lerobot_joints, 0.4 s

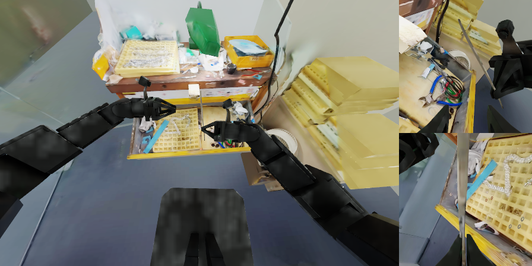R joints -14 25 38 -118 -71 -15 47, 456 8 209, 33 86 -39, 53 -51 -68, 4. L joints 34 -48 -50 87 91 -47 -31, 518 129 250, 12 -98 -15, -86 -18 48, 34. Torso joints 109. Base. Camera 219 21 567, 52 1 -85, 2 -100 0
{"right_j1.pos": -14.1, "right_j2.pos": 24.9, "right_j3.pos": 38.4, "right_j4.pos": -117.8, "right_j5.pos": -70.7, "right_j6.pos": -15.3, "right_j7.pos": 46.6, "right_grip.pos": 4, "left_j1.pos": 34.3, "left_j2.pos": -47.9, "left_j3.pos": -49.6, "left_j4.pos": 86.8, "left_j5.pos": 91.0, "left_j6.pos": -46.9, "left_j7.pos": -31.1, "left_grip.pos": 34, "t1.pos": 108.9, "forward.pos": 0.0, "left.pos": 0.0, "turn_left.pos": 0.0}

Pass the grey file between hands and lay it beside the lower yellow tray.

{"right_j1.pos": -13.5, "right_j2.pos": 25.1, "right_j3.pos": 36.8, "right_j4.pos": -107.5, "right_j5.pos": -78.2, "right_j6.pos": 7.6, "right_j7.pos": 41.7, "right_grip.pos": 0, "left_j1.pos": 30.4, "left_j2.pos": -43.6, "left_j3.pos": -50.7, "left_j4.pos": 81.3, "left_j5.pos": 99.9, "left_j6.pos": -53.8, "left_j7.pos": -29.2, "left_grip.pos": 36, "t1.pos": 108.9, "forward.pos": -0.1, "left.pos": -0.1, "turn_left.pos": 0.0}
